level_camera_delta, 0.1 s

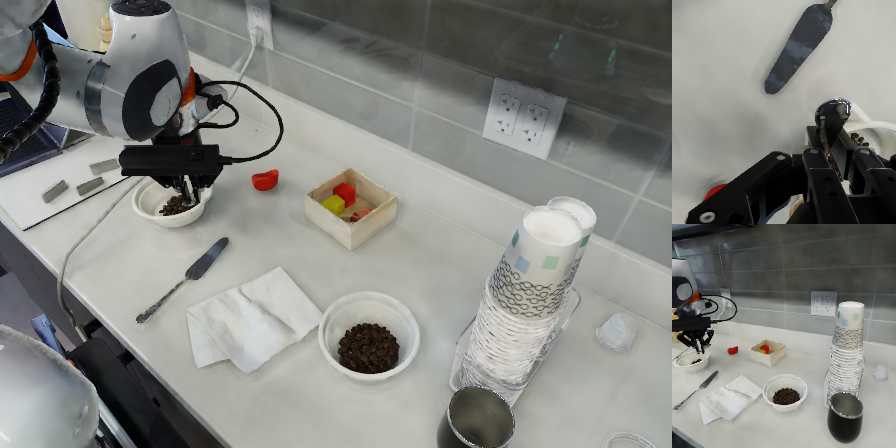R -253 563 664, -5 99 14, -100 -4 -6, 15. Camera 695, 0 69 72, 100 0 0

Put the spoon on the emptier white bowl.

R459504495507484498485
